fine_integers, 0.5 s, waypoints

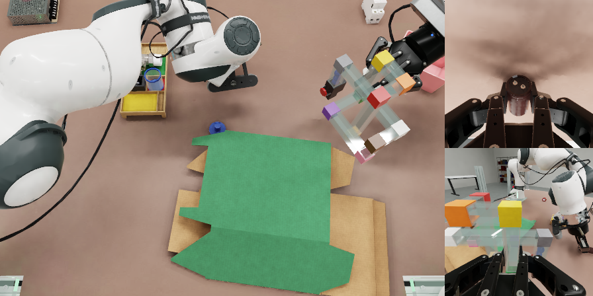R 431 -309 201, -41 80 -44, 89 46 1, 24. L 647 -13 17, 52 10 -85, -19 98 1, 30. Camera 20 -6 834, 40 -1 -92, -1 -100 1
43086,-30852,20084,-10763,-17991,-6903,2434,64732,-1327,1668,-2409,25704,769,2987

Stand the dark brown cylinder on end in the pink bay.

43101,-30826,20095,-10769,-17982,-6901,0,64498,-1029,7767,-3407,25934,-126,2
